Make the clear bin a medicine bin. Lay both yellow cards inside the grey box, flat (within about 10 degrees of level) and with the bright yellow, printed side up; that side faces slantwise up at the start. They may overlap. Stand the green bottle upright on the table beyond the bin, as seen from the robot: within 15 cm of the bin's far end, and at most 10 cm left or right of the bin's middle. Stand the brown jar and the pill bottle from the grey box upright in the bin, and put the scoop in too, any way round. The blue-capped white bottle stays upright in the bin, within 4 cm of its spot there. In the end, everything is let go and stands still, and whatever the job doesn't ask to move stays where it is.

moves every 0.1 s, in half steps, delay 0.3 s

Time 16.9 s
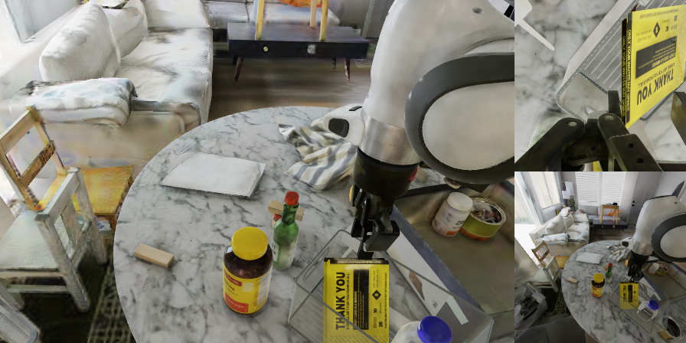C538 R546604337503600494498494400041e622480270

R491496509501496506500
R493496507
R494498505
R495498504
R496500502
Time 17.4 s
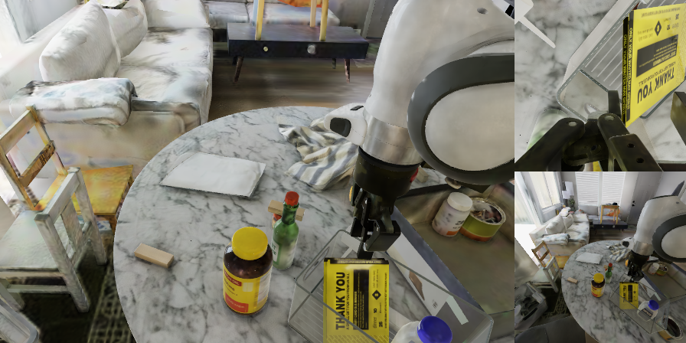C538 R546603338501600494499494400041e622480270

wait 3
R500518503
R502536504500498500500
R503550502
R504558501
R503556500
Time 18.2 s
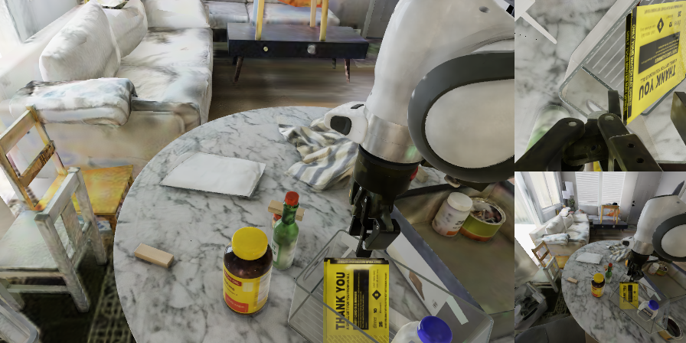C538 R546604338500600495500495400041e621480271

R502546501
R500538500
R500532500
R500530500
R500528500
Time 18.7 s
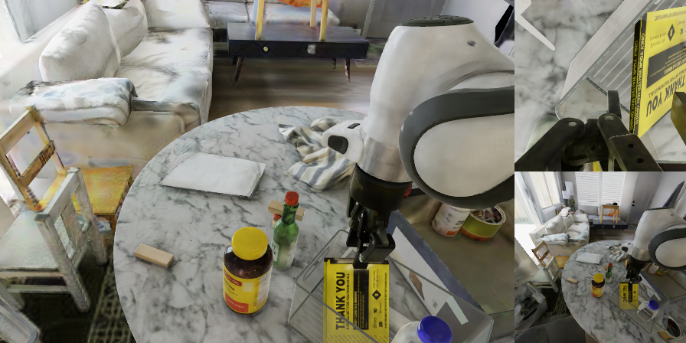C538 R546611338500600495501495400041e619482273

R501530498
R501526498
R501522498
R500516500
R500512500
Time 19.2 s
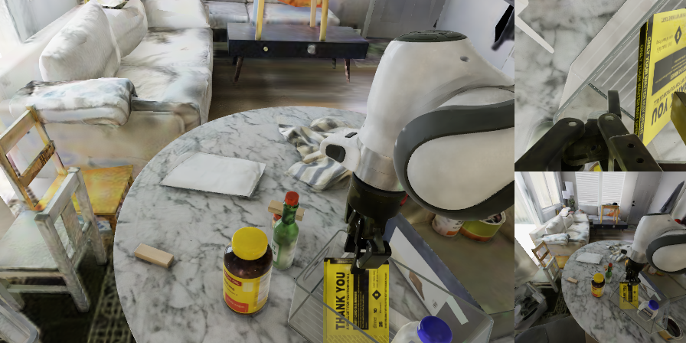C538 R546615338500600495500495400041e618483274

R500510500
R500510500
R500508500
R500504500
hold
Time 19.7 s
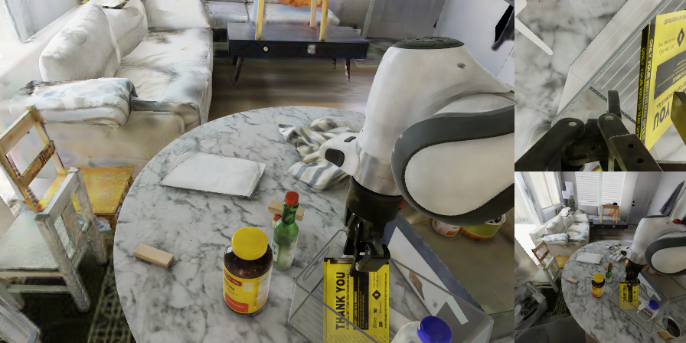C538 R546616338500600495501495400041e617483275

hold
hold
hold
R500498500502500501460
R500498500502500501460
R501500498500500500463
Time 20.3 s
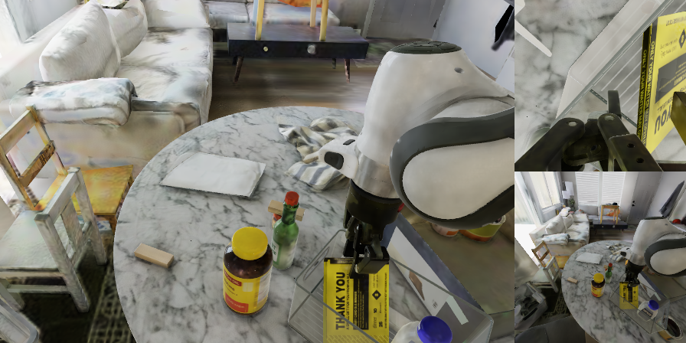C538 R546617338500600495501495400041e617484275

R502500497500500500473
R502500497500500500482
R502500497500500500491
hold
hold
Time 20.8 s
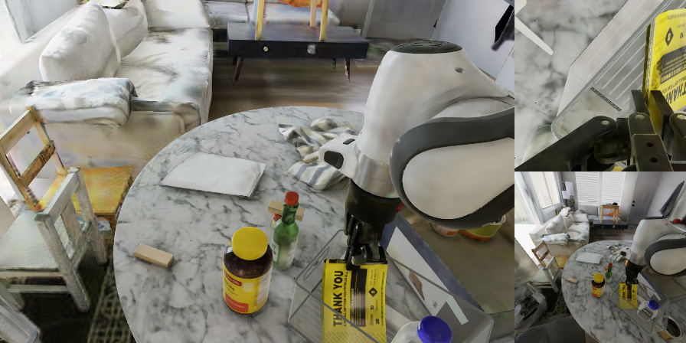C538 R546617338500600495501495400003e617484275

hold
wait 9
R499474502
R499448502
R500404500
R501366498
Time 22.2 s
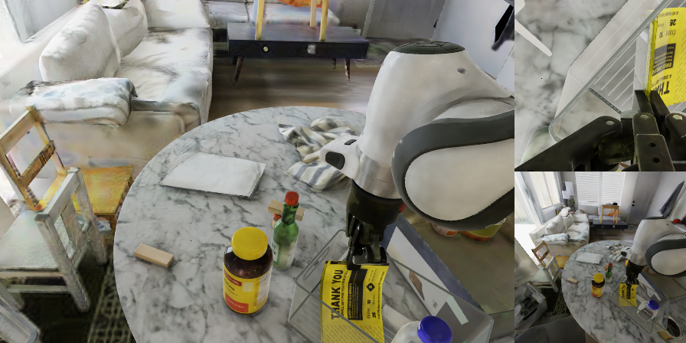C538 R546617338500600495501495400005e618483274

R501340498
R502330501
R503332500
R502338501
R508372503493516500496
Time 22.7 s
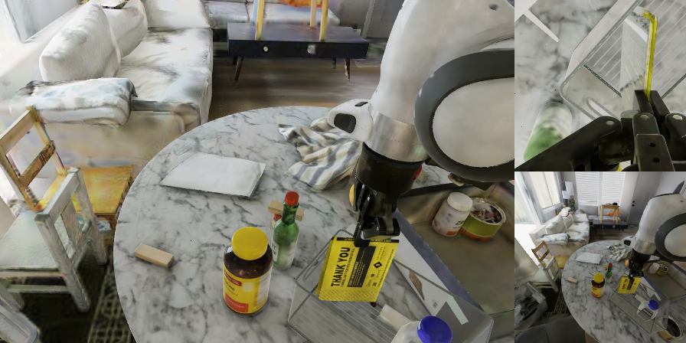C538 R546596338499600496501496400005e625479268

R513404507488530503496
R529434514484542506496
R544450522483546507496
R565462527481550506496
R581466528481550506496
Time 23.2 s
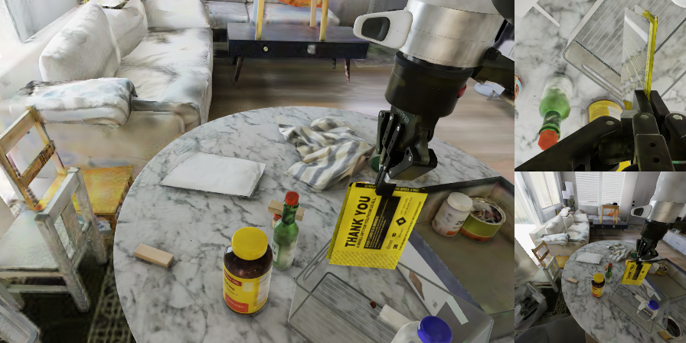C538 R547572337494600492492492401005e633475260

R568476519485538504496
R573486515486534505496
R578492512486534505496
R587496513486536505496
R597498516486536505496
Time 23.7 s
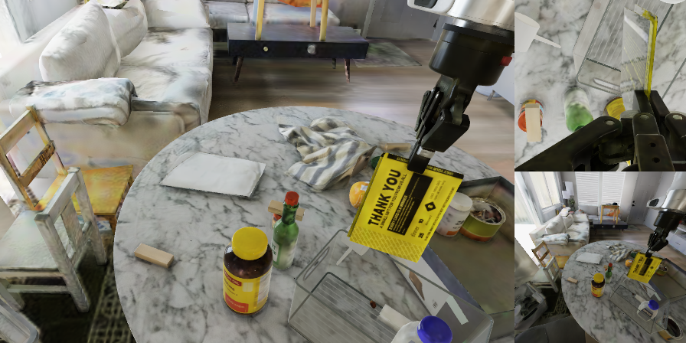C538 R558567342485598485469481407005e638474258

R602500516486534505496
R600502515486534505496
R575500509490526503496
R572504510489526505496
R573508511488528503496
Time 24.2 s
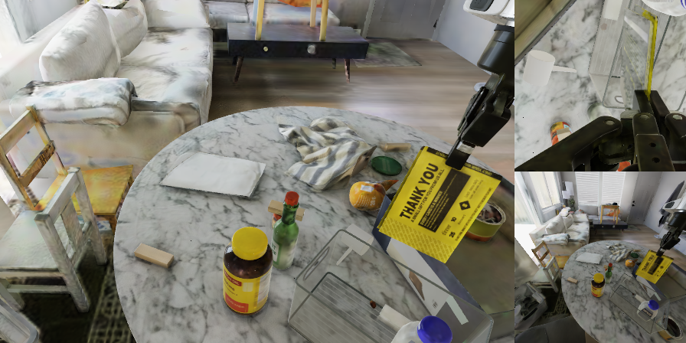C538 R573568346478596482454474415005e643473256

R580512516486532505496
R585520519485538507496
R586526520484540508496
R570522516485536507496
R566532518485538507496
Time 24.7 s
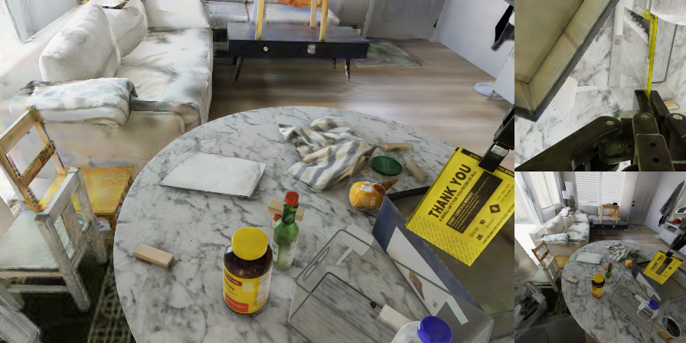C538 R589572349470593480440466428005e647473254

R562542520485542507496
R548536519489536505496
R544550522486538505496
R540562524485544507496
R534580522483548507496
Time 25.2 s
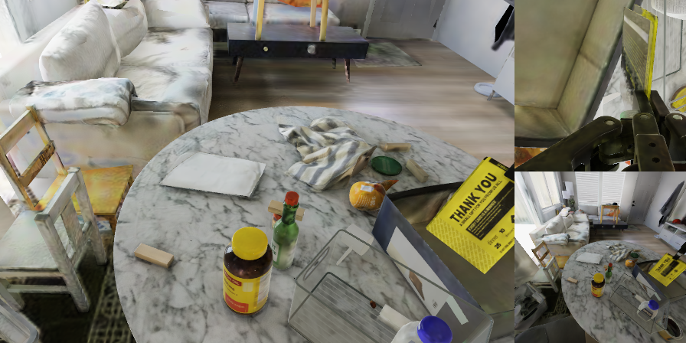C538 R602578351459589480429455446005e649473255

R531594522480552508496
R523572519485538504496
R516574519490524500496
R509576519494514498496
R507586517497508498496
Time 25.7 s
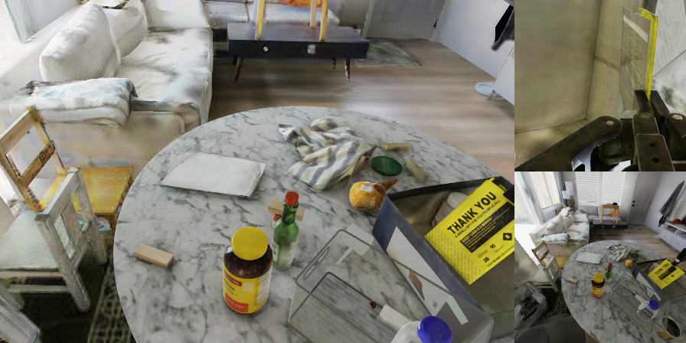C538 R607591352448584484421446471005e648474259

R507568517498504496496
R516574519
R524578525
R522562524
R537564527
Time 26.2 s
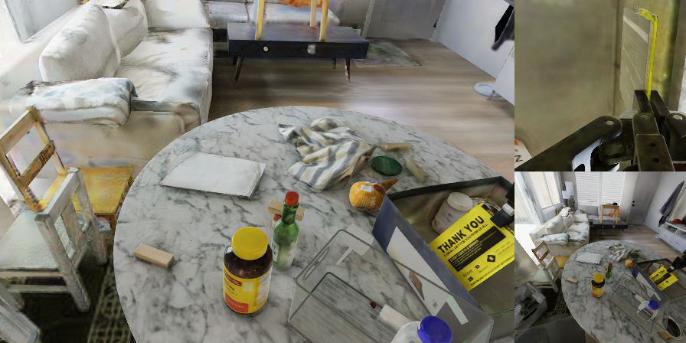C538 R608604352447583485420445477005e644476267

R550566533
R556568538
R555568540
R543556536
R530552534
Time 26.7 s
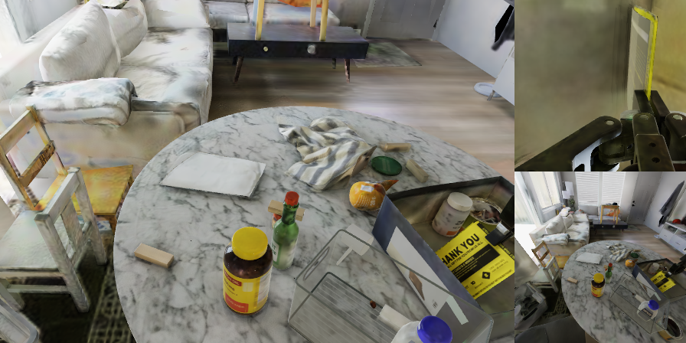C538 R612615352447584485420445477005e641478275

R522546531
R518542530
R516534529
R515532528
R511530525
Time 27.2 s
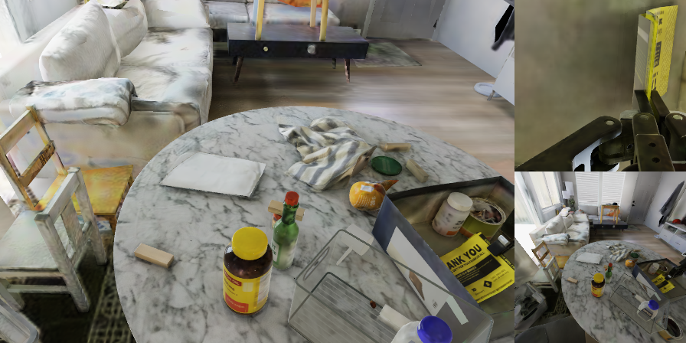C538 R618624354447584485420445477005e638482283

R511528525
R511530525
R510530524
R510528524
R508522523
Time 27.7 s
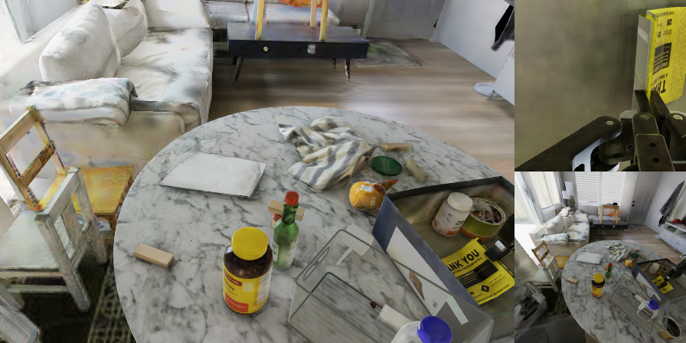C538 R619628354447584485420445477005e637484287

R507518525
R505514524
R505512524
R505512524
R505512524
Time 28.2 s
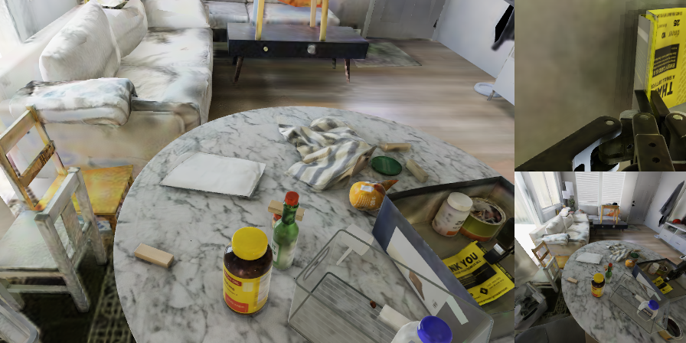C538 R620631355447584485420445477005e636485289

R506512519
R505510514
R503506507
hold
hold
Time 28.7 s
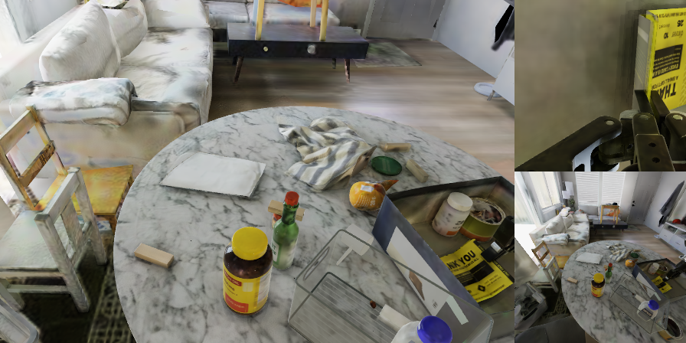C538 R620632357448584485419446477005e636486290

hold
hold
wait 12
R500498497500502500536
R501498498500502500536
R501498498500500500534
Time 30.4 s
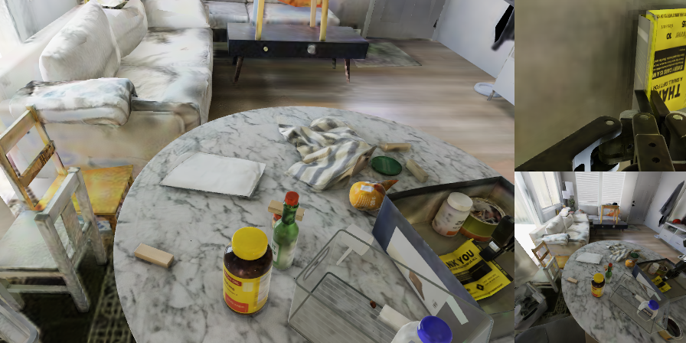C538 R621632358448584485419446477005e635487292

R498496499499500502525
R500494500499500502516
R500496500499500502507
R498496499
hold
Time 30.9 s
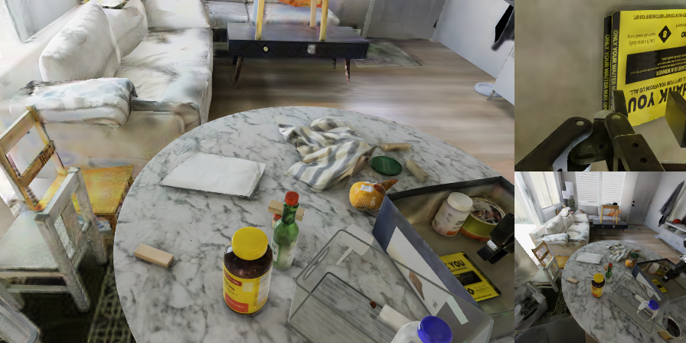C538 R621632357448584486419446477041e635487291

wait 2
R498486499502492501500
R498474499504482501500
R494456498510468500500
R489442502514458501500
R478436504519452501500
R468436504522448501500
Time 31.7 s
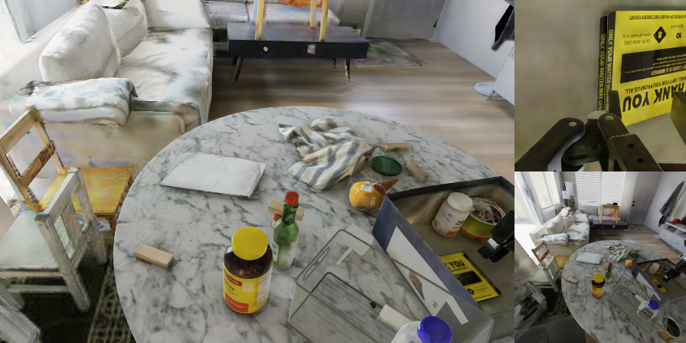C538 R621630357449584484420447472041e636486289

R455442504520446500500
R446446503520444500500
R437452506520444500500
R431456507520444500500
R422462506520444500500
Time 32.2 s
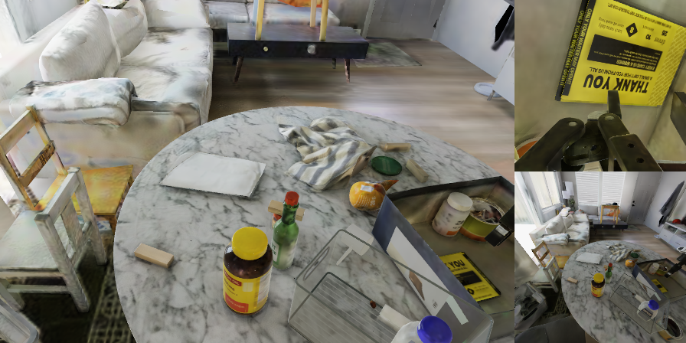C538 R616618357454586479433451445041e638482282

R417466506518442498500
R409470506518444498500
R405474508518446498500
R424484509513458499500
R426488511513460499500
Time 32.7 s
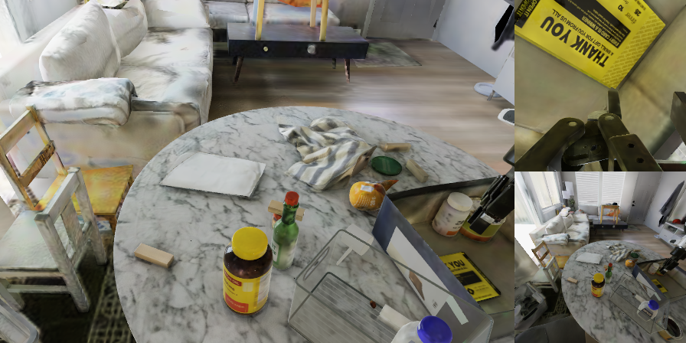C538 R603610357461589476452459423041e637480278

R422492513513458499500
R427496512513462499500
R416500514514458498500
R411506515514454498500
R428512517512462497500
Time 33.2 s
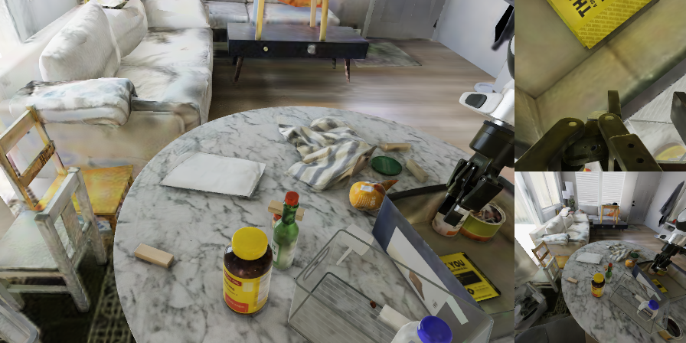C538 R587605357468591476475467409041e633480276

R424518519514458498500
R423524521517454497500
R416530524518448498495
R412536523521446498495
R416546524521444498500
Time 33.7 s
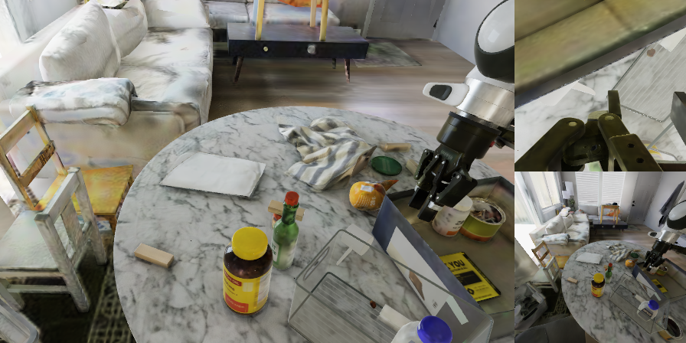C538 R574603357474593476497474403041e629481277

R422552523521444498500
R431560524521442498500
R436564523521442498500
R445572522520442500500
R452574519518446498500
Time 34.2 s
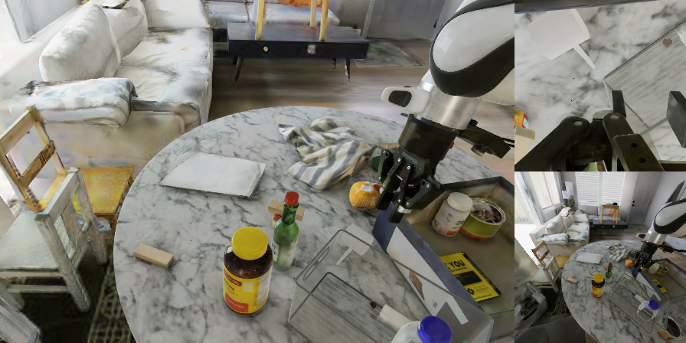C538 R561607358481596480527486405036e623484280

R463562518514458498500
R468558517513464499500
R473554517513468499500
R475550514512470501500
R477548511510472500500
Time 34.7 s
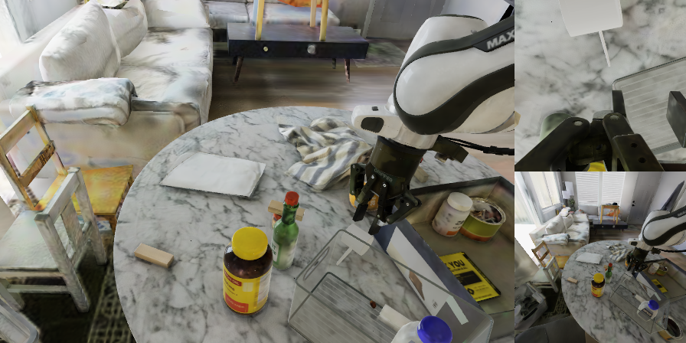C538 R555616359487598485552494415036e618487283

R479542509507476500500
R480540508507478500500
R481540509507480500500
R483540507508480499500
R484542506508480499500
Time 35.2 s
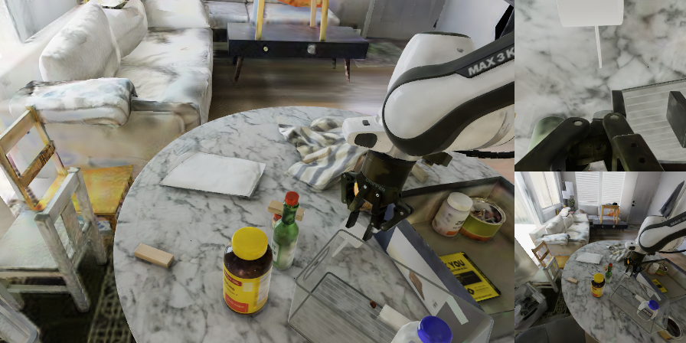C538 R554620360488599488562497421036e616489285

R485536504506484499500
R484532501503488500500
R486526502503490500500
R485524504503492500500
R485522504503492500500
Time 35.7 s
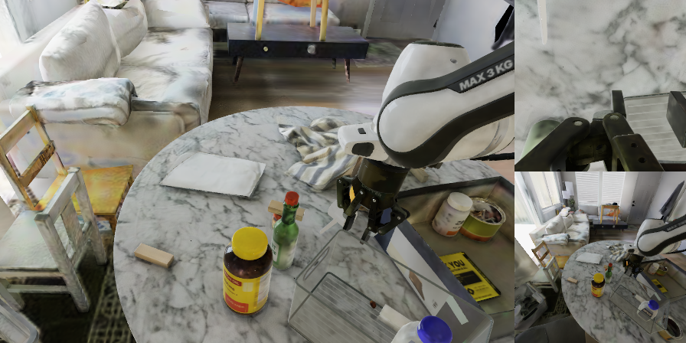C538 R554623360489599489567499426036e614490286

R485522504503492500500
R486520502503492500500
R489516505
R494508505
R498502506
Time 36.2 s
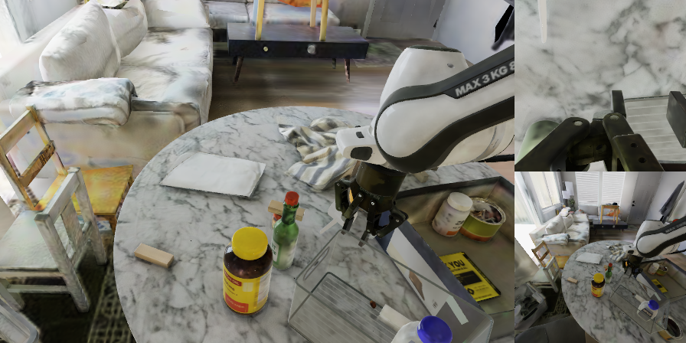C538 R553625360490599490569500428036e614491287

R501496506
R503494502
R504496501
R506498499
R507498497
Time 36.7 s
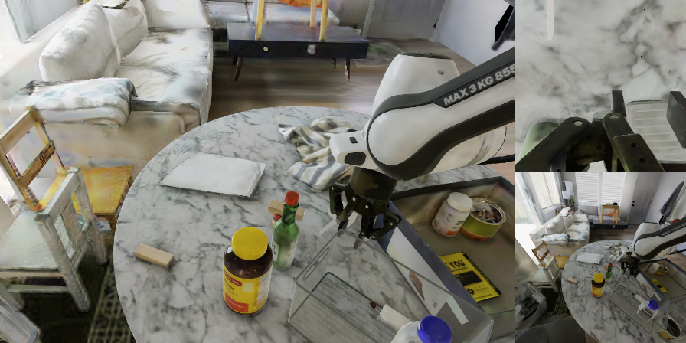C538 R551626361490599491570501429036e612492287

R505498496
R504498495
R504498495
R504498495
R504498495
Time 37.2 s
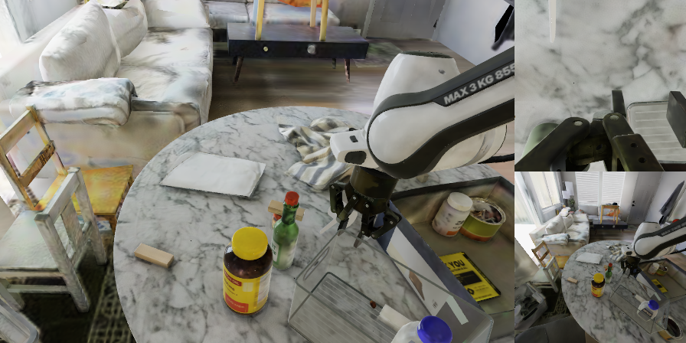C538 R552627361490599491570500429036e612492287

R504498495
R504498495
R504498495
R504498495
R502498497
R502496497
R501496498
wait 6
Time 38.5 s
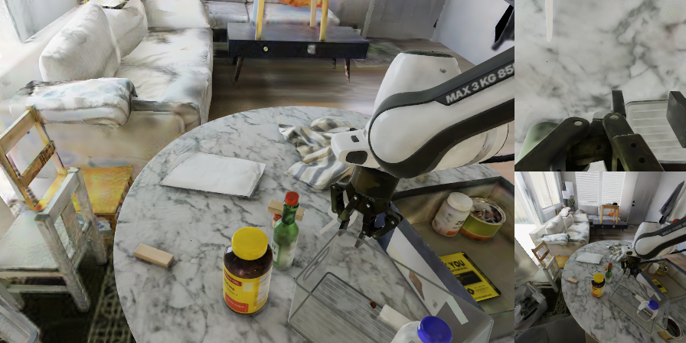C538 R552626361490599490570500429036e612493288

R492500521501504498500
R484500543502506497500
R474506570504510495500
R463516589505514494500
R460526587505514494500
R459548581505516494500
R459562571506516492500
R465560556503514492500
R467562543503512492500
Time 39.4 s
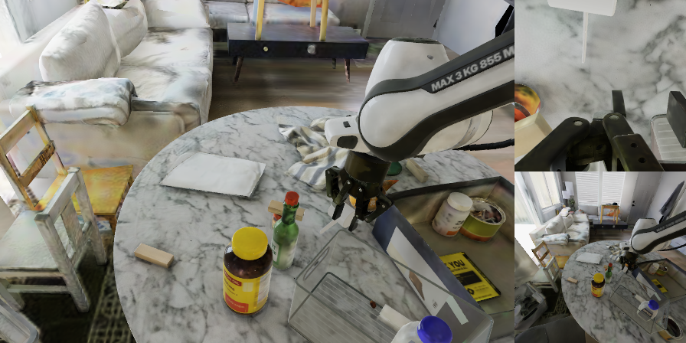C538 R550625372492599494567501425036e610497291

R472558532504510495500
R477554525504508495500
R479546522504506498500
R479540522504506498500
R482538522504506501500
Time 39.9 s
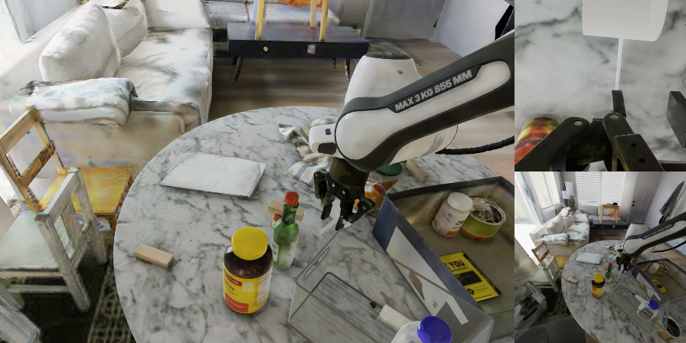C538 R547633377495600495563499422036e605504296

R480536520504506501500
R482538519504506501500
R482538519504506501500
R482536519504506501500
R482530519504504501500
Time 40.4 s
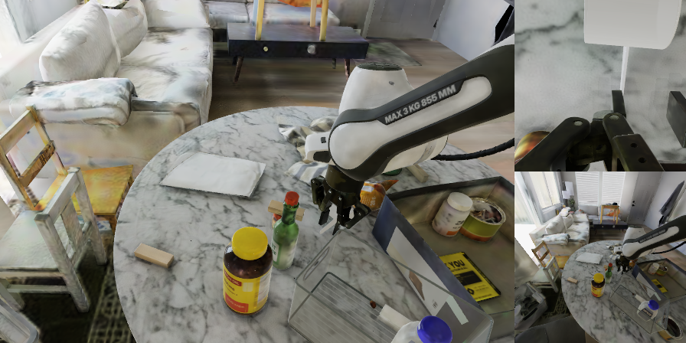C538 R547637377496600495563498422036e603506297

R480524518504504501500
R480520518504504501500
R480518518504504501500
R481518516504504501500
R485518514504504501500
